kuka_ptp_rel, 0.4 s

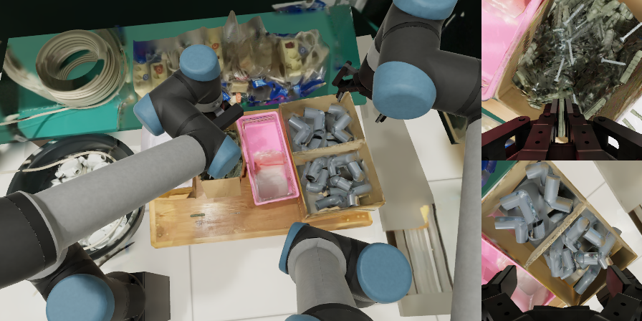R joints -203 -116 115 -89 -90 17, 335 -309 306, -1 0 -100, -65 -76 1, 85. L joints -230 -81 116 -124 -90 94, 412 21 119, 0 0 -100, -58 82 0, 6. Camera -9 -24 933, 37 -2 -93, -10 -99 -1

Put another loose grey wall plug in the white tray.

L: PTP_REL {A1 -0.02, A2 -0.12, A3 0.03, A4 0.06, A5 0.00, A6 -0.02}
L: GRIP(0.0)
